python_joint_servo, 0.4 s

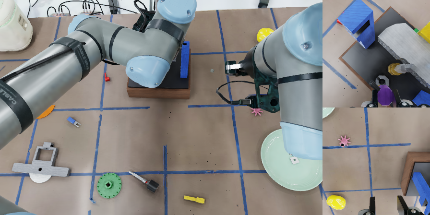R joints 94 -99 115 -132 -91 -177, 508 -214 290, 42 0 -91, -1 100 0, 33. L joints -115 -120 -80 -63 104 -65, 614 7 170, 20 18 -96, 66 -75 0, 23. Camera 177 -28 802, 42 4 -91, -1 -100 -5
right.servo_j([1.639, -1.726, 2.015, -2.307, -1.595, -3.096])
right.gripper.move(0.033)
left.servo_j([-2.009, -2.100, -1.398, -1.095, 1.823, -1.141])
left.gripper.move(0.023)

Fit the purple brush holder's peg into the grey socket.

right.gripper.move(0.034)
left.servo_j([-1.996, -2.115, -1.413, -1.058, 1.824, -1.125])
left.gripper.move(0.012)
